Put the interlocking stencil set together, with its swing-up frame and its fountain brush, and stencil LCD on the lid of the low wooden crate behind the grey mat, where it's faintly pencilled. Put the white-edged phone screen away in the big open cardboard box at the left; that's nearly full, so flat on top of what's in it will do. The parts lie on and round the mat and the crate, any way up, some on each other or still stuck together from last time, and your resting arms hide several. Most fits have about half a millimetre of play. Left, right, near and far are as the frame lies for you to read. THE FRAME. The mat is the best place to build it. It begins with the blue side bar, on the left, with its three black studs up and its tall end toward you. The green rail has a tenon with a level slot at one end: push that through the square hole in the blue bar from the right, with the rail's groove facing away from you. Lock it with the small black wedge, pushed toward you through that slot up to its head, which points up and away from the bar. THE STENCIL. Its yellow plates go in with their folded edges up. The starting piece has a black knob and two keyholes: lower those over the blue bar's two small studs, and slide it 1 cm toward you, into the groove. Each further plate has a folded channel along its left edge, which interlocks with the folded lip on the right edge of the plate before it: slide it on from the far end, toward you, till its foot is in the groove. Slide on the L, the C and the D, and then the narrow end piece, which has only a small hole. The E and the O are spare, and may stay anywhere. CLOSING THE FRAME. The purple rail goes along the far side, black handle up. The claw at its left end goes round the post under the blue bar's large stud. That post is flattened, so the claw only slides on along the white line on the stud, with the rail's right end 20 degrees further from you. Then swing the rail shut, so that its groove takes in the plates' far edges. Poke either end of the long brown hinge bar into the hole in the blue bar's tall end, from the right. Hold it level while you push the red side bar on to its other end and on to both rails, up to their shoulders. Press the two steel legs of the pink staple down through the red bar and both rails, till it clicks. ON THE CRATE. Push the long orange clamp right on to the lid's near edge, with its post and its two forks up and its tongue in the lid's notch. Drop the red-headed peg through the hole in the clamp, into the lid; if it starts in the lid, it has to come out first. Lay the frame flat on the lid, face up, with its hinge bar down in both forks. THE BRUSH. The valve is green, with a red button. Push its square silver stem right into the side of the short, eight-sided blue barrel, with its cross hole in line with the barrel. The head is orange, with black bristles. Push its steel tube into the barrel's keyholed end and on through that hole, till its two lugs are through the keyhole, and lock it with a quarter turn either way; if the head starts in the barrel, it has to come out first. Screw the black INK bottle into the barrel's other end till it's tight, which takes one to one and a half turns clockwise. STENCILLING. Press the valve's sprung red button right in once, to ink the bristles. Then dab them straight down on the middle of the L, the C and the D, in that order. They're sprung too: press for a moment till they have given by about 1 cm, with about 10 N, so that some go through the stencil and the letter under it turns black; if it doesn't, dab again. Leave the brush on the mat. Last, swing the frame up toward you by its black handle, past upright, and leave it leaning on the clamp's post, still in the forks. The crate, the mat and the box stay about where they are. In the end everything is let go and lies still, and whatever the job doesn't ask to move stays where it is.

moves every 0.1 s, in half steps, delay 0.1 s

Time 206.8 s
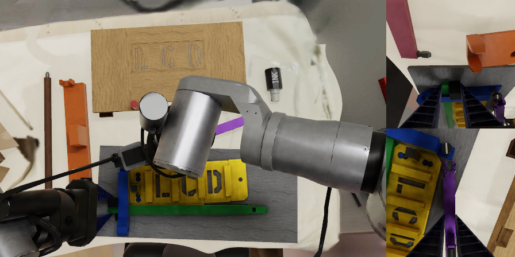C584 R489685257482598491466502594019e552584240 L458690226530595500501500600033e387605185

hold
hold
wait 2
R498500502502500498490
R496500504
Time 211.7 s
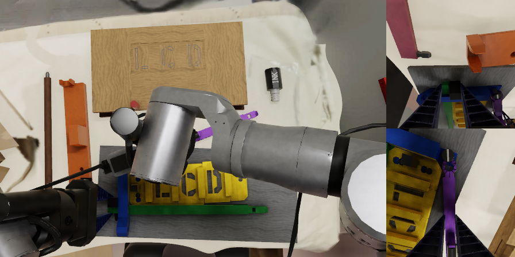C584 R486687256488599494464501593019e545585239 L458690226530595500501500600033e387605185

hold
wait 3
R498500496
R496500494
R494500494
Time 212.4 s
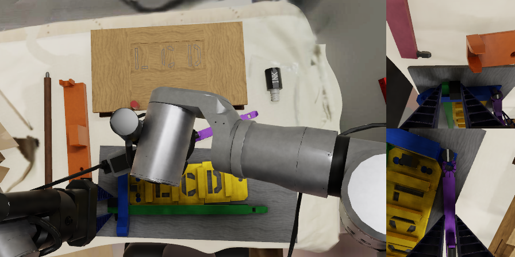C584 R486687256488599494464501593019e545585239 L458690226530595500501500600033e387605185

R490500494
R488500491
R486500491
R500500500500500500490
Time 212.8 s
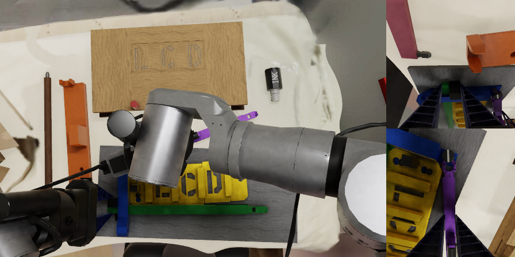C584 R486687256489599495464501593019e544585239 L458690226530595500501500600033e387605185

hold
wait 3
R500498498
hold
R502498496
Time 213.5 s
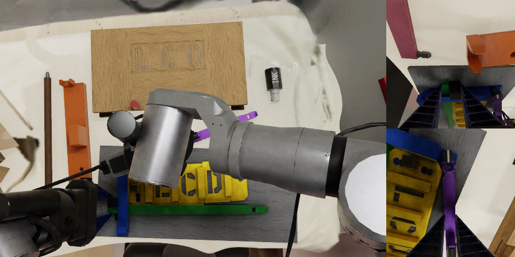C584 R486687256489599495464501593019e544585239 L458690226530595500501500600033e387605185

R498498496
R494498498
R490500496
R490498496
